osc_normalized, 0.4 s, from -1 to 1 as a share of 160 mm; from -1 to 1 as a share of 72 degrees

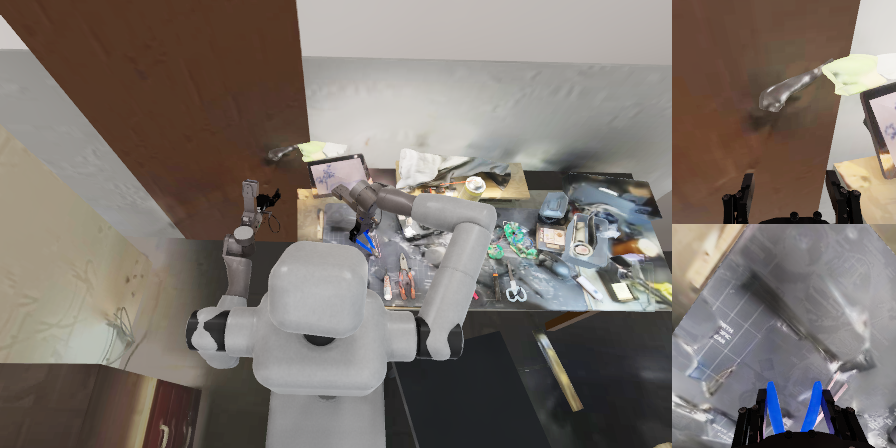R 424 -105 55, 0 1 -100, 64 -77 -1, 51. L 567 236 108, 94 -14 -31, -15 -99 0, 70. Camera -164 -32 1217, 48 1 -88, 3 -100 0

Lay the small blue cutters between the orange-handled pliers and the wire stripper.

[-0.037, -0.043, -0.001, 0.016, -0.011, 0.059, 0.70, 0.000, 0.000, 0.000, 0.000, 0.000, 0.000, -1.00]
